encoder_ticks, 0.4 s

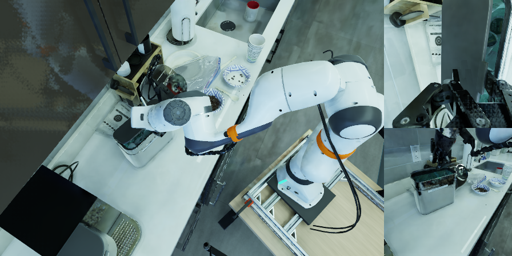R joints 18 1 26 -120 -35 144 -32, 506 419 271, 55 8 -83, -82 -13 -55, 39. Camera 49 576 1105, 35 -30 -89, -65 -76 0
2254,2059,2342,685,1650,3687,1686,39

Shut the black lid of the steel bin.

2256,2036,2344,613,1598,3734,1768,40
